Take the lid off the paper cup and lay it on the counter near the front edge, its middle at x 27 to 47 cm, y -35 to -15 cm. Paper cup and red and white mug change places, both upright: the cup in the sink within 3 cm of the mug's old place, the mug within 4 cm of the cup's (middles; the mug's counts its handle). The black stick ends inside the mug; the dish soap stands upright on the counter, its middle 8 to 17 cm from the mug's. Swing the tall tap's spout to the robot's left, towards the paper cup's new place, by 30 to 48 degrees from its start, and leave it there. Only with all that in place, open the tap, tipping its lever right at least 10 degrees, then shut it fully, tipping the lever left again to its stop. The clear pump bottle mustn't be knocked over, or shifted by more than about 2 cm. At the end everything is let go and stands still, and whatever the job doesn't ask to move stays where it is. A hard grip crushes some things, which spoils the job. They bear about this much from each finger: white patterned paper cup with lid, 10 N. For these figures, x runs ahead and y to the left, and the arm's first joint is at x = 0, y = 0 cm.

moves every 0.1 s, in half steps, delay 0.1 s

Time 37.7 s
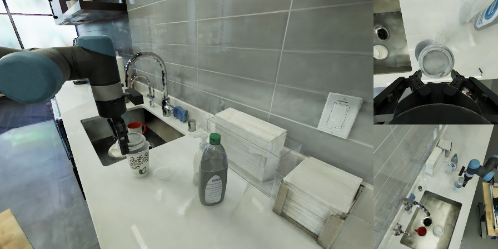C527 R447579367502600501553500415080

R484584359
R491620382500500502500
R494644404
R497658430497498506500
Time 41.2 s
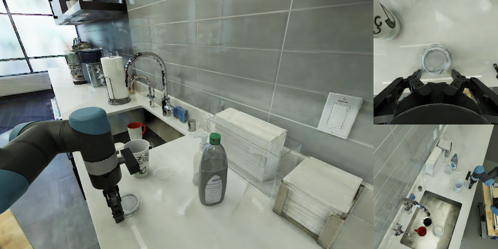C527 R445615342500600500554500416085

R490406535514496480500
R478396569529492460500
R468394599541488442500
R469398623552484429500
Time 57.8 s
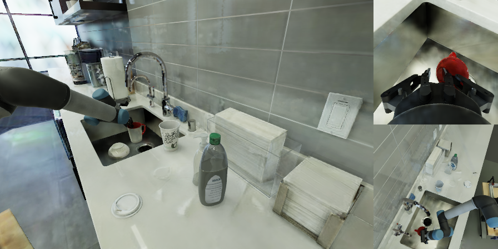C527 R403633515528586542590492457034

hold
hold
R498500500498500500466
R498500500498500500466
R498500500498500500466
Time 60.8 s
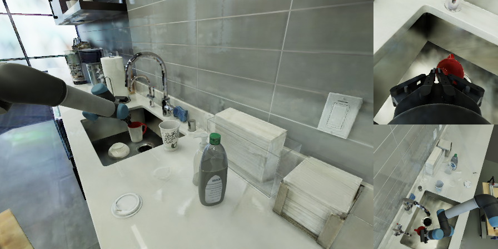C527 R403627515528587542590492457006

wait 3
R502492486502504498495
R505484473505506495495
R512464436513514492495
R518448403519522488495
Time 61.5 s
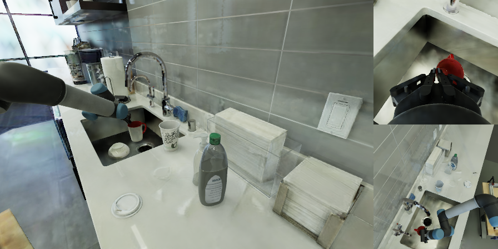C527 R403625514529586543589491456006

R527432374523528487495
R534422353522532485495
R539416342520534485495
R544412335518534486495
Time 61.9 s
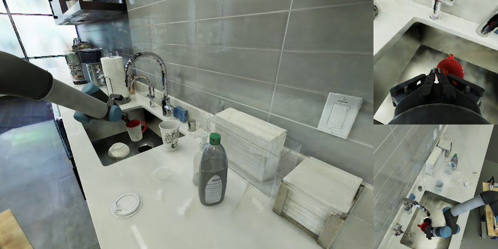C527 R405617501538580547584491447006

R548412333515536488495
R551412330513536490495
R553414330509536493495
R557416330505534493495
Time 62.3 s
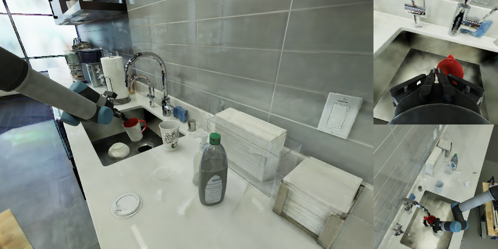C527 R411606482549574546575491435006

R559420329501534496495
R561424329500534498495
R565428327498534502495
R567434326497534504495
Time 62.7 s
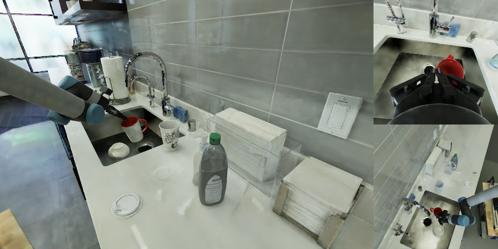C527 R417595463556572540565492425006

R571440324495534507495
R573446324493536509495
R574454321491536511495
R576460321490536513495
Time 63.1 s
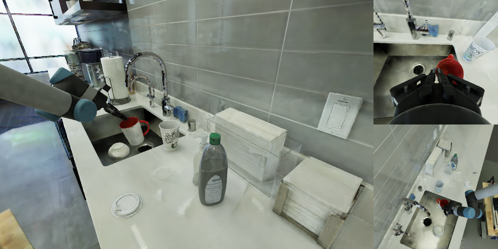C527 R426586443559574532554492416006

R578470321490534515495
R580480321488534518495
R580492321489534522495
R582502320489534524495
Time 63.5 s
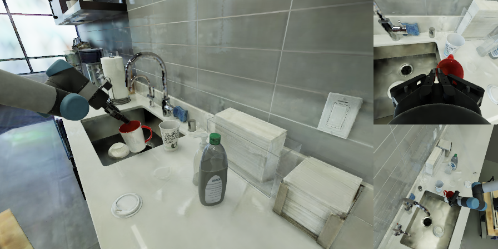C527 R435581422559578520542492410006

R579514327491532523495
R578524333491532523495
R559544372492524517495
R541562406494518513495
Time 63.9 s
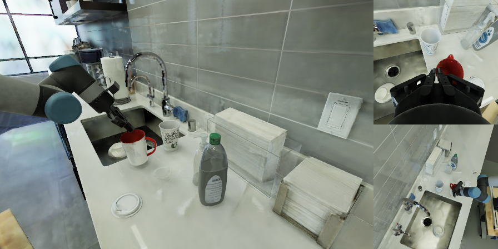C527 R445581402554584510530492405006

R523562443495510509495
R510558467497506506495
R504544481
R500500500500500500495
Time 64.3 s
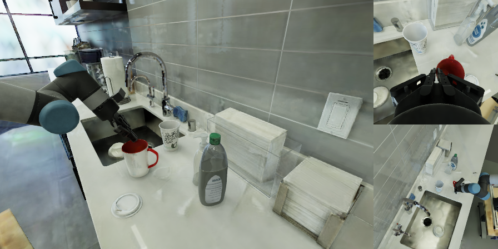C527 R449585394552585506525492404006

R500500500
R500504498
R500504498
R500506498
R500510498
R500512498
R500512498
R500514498
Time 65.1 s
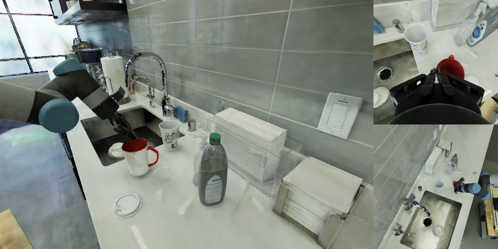C527 R450584394552585507525492404006

R500514496
R500514496
R498512496
R498512496
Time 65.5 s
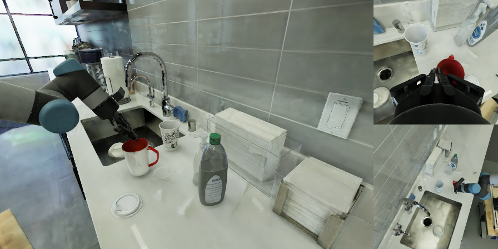C527 R450584394553585507525492404006

R498512496
R500510498
R500506498
R500504498
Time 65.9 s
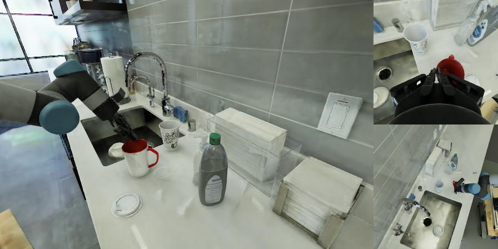C527 R450585394552585507525492404006

R500504498
R500504498
R498504498
R498504498
R498504498
R498504498
R498504498
R498504498
R498504498498500500523
R498504498498500500523
R498504498498500500523
R498504498500500502523
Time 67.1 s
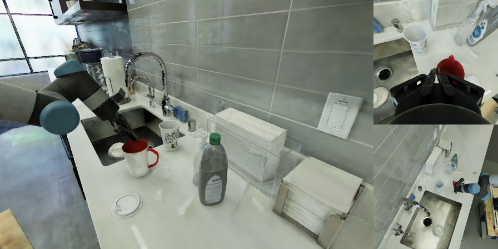C527 R450585394552585506525492404012

R498502498500500502510
hold
hold
hold
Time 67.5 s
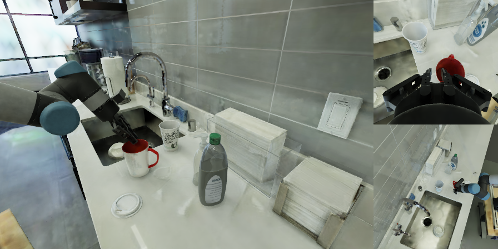C527 R449586394552585506525492404028

hold
R502496500
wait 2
R492484501
R484470498
R482446466501488496500
R484428434503478494500
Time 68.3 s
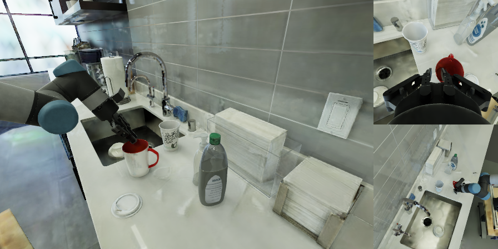C527 R449585393551586506525492404028

R499432391507464489500
R511444360508454487500
R524468338510448485500
R531486325512444484500
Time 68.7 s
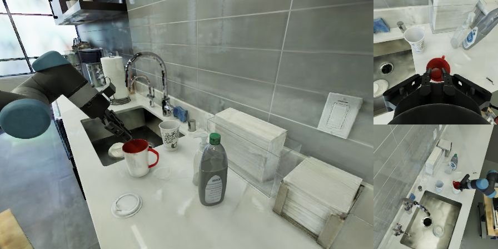C527 R448577382553584515537494407028

R536508320514444484500
R538524320514444484500
R540538322514446484500
R540548324516448484500
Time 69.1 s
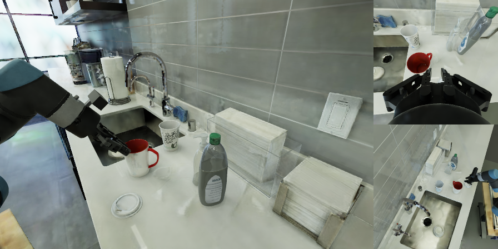C527 R453577360551580532557496418028

R541558326516450486500
R543564327518450486500
R543570327519452488500
R543574325519452490500
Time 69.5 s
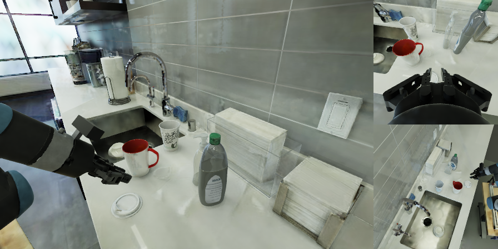C527 R457584340546576547573497432028

R544578323519452490500
R544580321519452492500
R541576332519454492500
R537570344517458494500
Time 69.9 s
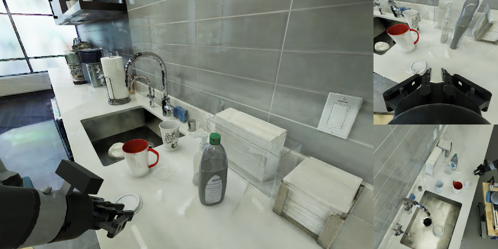C527 R463593319538571560585499448028

R529556375516466496500
R522544404512474497500
R514530438508482499500
R509518463504490500500
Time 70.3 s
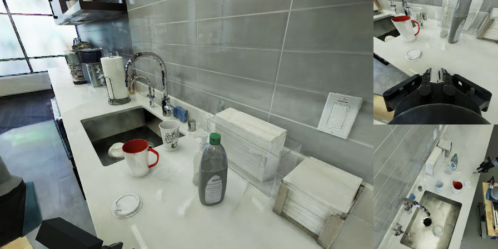C527 R466600304529566570592500461028

R505510479502494500500
R503506490
R501504494
R501502496
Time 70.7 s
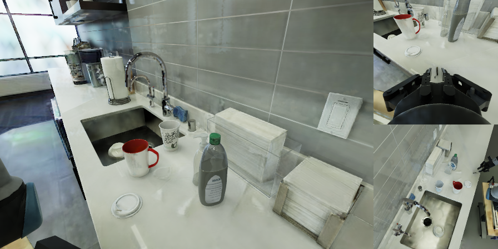C527 R467602300527565571593500464028

hold
hold
hold
hold
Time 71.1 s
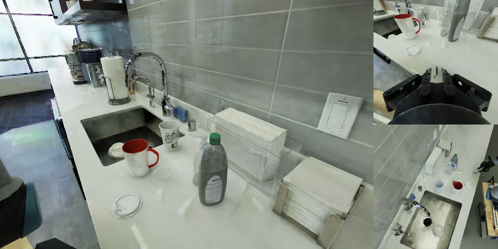C527 R467602300527565571593500464028

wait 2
R503514506
R507526511500498500500
R512546517500496500500
R515562520
R512560519500494500500
R508554517
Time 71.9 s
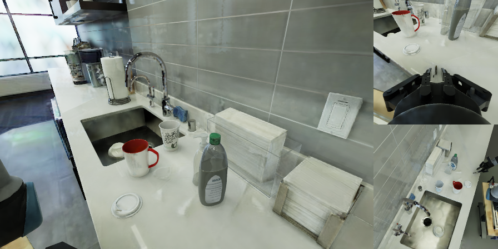C527 R469606301526565571594500465028

R506538513
R501524510
R501514508
R499508506
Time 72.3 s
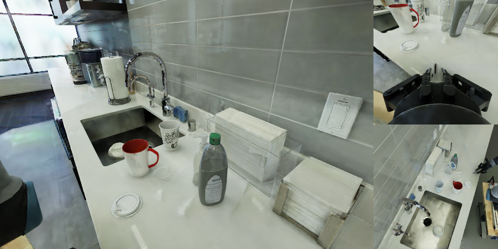C527 R470611302525565572594500467028

R499506506
R499504504
R499502504
hold
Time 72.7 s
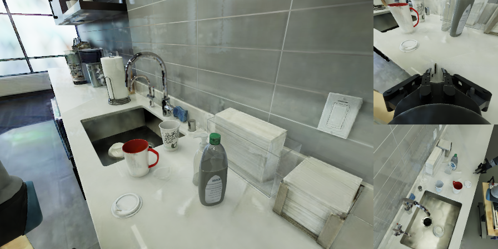C527 R470612302525565572594500467028

hold
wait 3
R498500502500500500472
R498500502500500500472
R498500502500500500472
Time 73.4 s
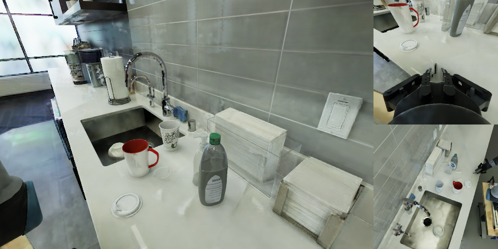C527 R470612303525565572594500467028

hold
R500500500500500500485
R500500500
hold
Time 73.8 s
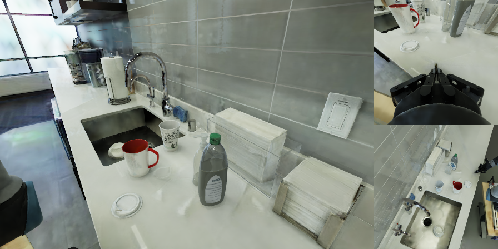C527 R469611303525565572594500467005

hold
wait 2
R500484500
R500468500
R500456500
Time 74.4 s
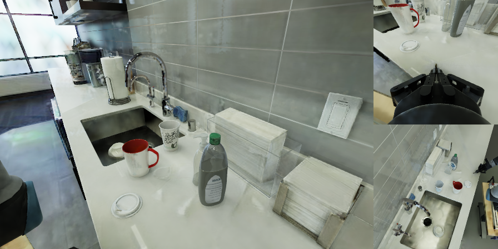C527 R469611303525565572594500467005

R502448498
R502458498
R502468498
R502480498
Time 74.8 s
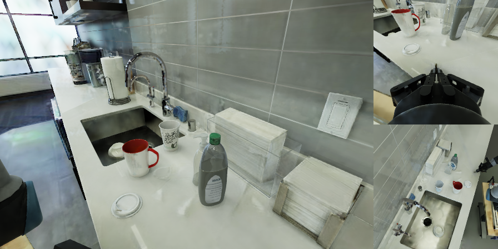C527 R469607303525565572594501467005

R502486498
R502492498
R502494498
R502494498
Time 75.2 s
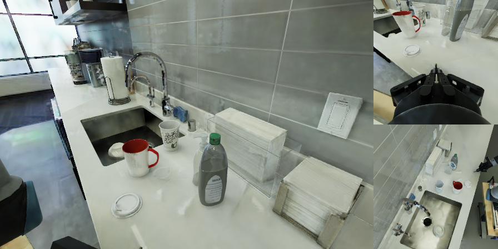C527 R469605303525565572594501467005

R502496498
hold
hold
hold
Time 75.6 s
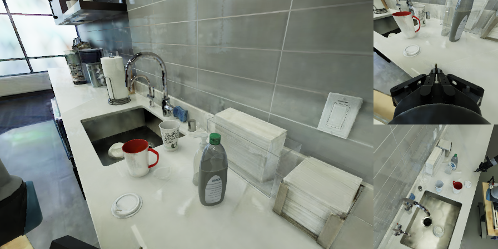C527 R469604303525565572594500467005

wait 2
R498494512496500502496
R495484525494500503496
R487462558485500506496
R481440589477500509496
R474422616469500512496
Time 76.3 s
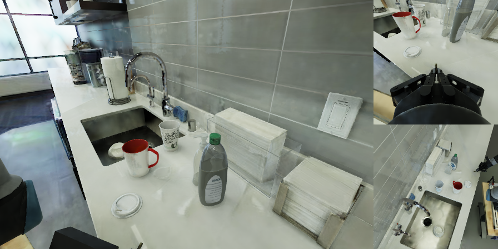C527 R469603304525566571594500467005

R470410633463502513496
R468404645461502513496
R466400649459502513496
R467398653457502513496
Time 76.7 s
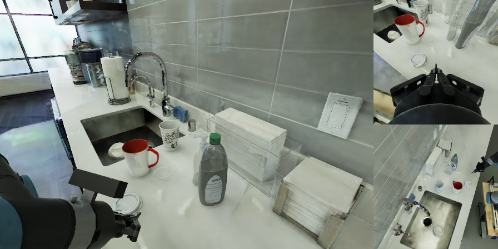C527 R466592320520577560594501467005

R465398656457502513496
R465402658455502514496
R466408661453502514496
R464418666451502514496
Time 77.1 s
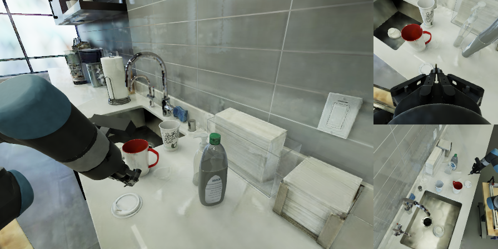C527 R462581339515588545594501466005

R465428670451502514496
R463446674450502516496
R462462678448502517496
R465484668450502516496
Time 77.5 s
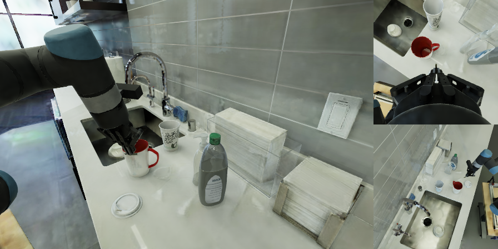C527 R458572359509596526594501466005

R465502658452502516496
R471510627461500513496
R478514597469500510496
R486512564481500506496
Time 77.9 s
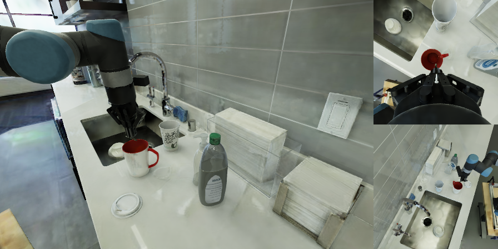C527 R454570377502600507594500465005

R491510537488500503496
R495508521494500503496
R497506510
R499504504
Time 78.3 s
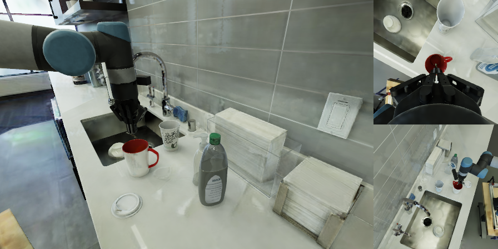C527 R453571383500600501594500465005

hold
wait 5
R500514500
R500528500
R502562500
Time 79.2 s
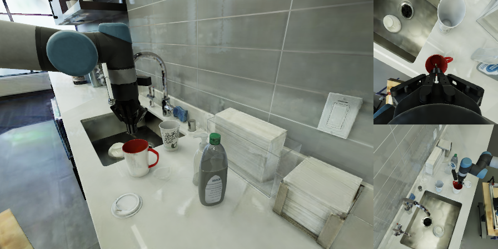C527 R452572384500600500594500465005

R500592498
R500608498
R500616498
R500608498
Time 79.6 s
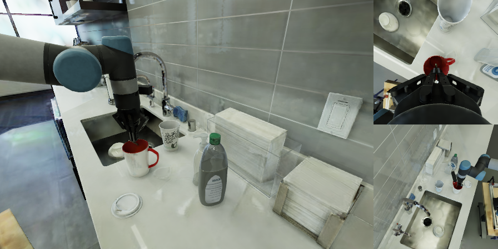C527 R453581384500600500594500465005

R498602496
R498580496
R498564496
R498542496
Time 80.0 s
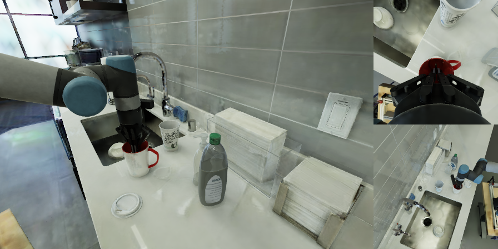C527 R453593384500600500594500465005

R500526498
R500516498
R500510498
R500506498
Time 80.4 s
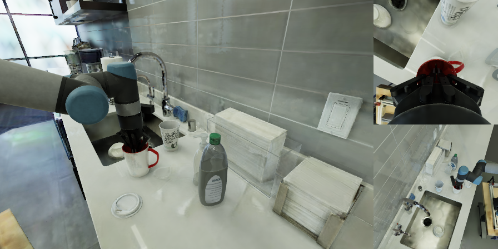C527 R453596384500600500594500465005

R500506498
R500504498
R500504498
hold
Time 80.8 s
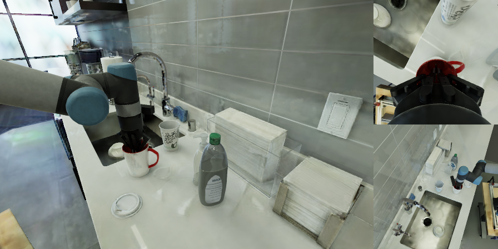C527 R453597384500600500594500465005

hold
hold
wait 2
R500498500500500500514
R500498500500500500506
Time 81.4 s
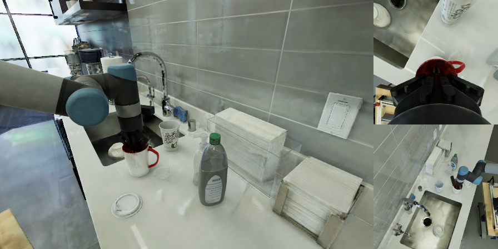C527 R453597383500600500594500465005

R500498500500500500506
R500498500500500500506
hold
hold
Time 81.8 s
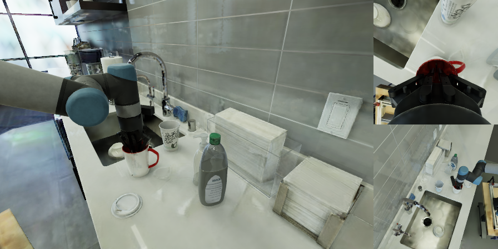C527 R453597383500600500594500465011

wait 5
R500480500
R500464500
R500420500
R500380500
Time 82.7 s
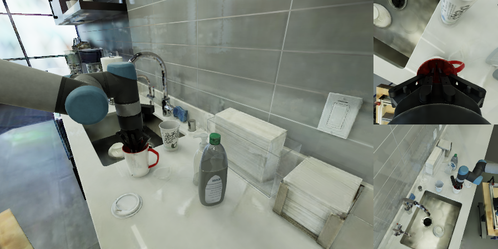C527 R453595383499600500594501465011

R526364483505514495500
R552360465513526492500
R587376441521542487500
R615392421528556484500
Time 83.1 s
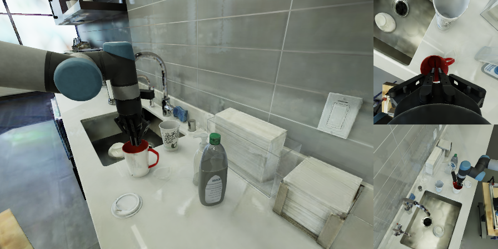C527 R454583383500600501593500463011

R633408407532564480500
R645416399535570475500
R652420394533572472500
R654422394532572470500
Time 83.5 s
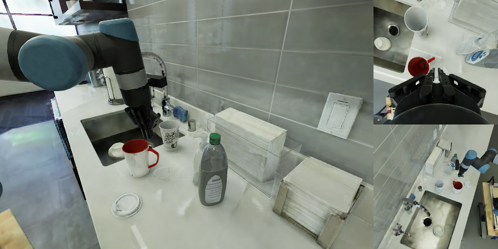C527 R470569372510599513580500439011

R656424392530572466500
R656424392528572464500
R648428397524568465500
R639430402520564465500
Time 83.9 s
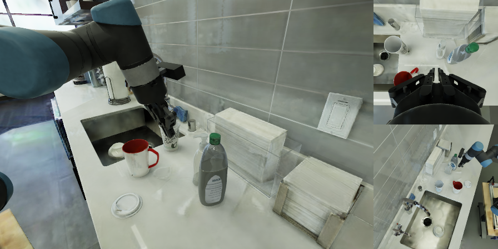C527 R489560359528594519558499418011

R611444422515552472500
R587458439511542478500
R558474461508528485500
R535486475505516491500
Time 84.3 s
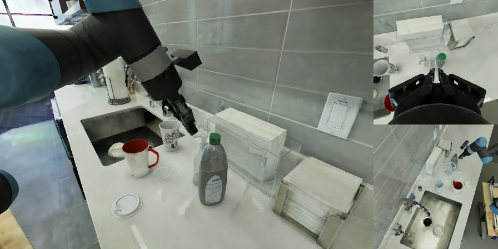C527 R503553349544588517538499407011

R521494487503508496500
R511498493
R506500497
R504502500
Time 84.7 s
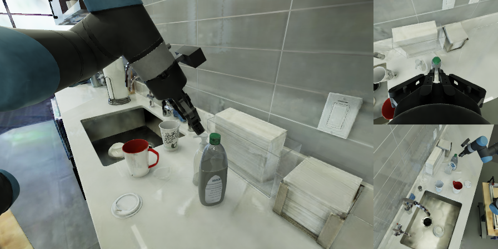C527 R506551347547587516533500406011

hold
hold
hold
hold
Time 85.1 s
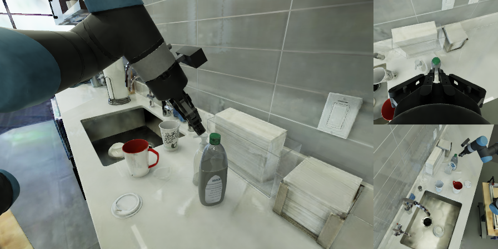C527 R506552347547587516533500405011

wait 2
R502506502500500500540
R506514503500500500540
R511524505498500500540
R515532506498500500540
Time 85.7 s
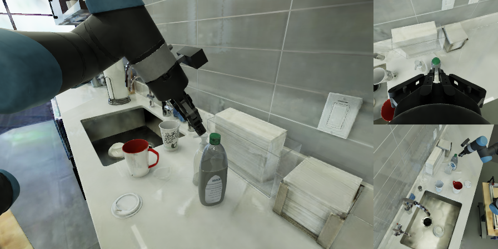C527 R507552347547587517533500405018

R519542508498500500536
R523550509500500500521
R528562511500500500510
R532570512500500500510
